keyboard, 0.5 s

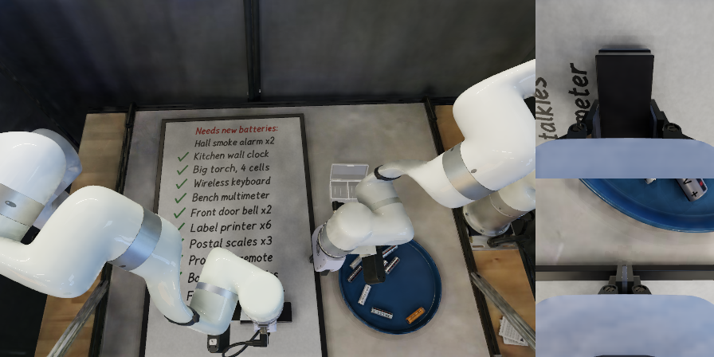R 113 953 229, -15 99 -1, 4 0 -100, 0. L -16 944 99, 0 100 0, 3 0 -100, 44. Camera 979, -1 90 43, 100 1 0

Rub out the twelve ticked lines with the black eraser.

L> a80 s1 x3
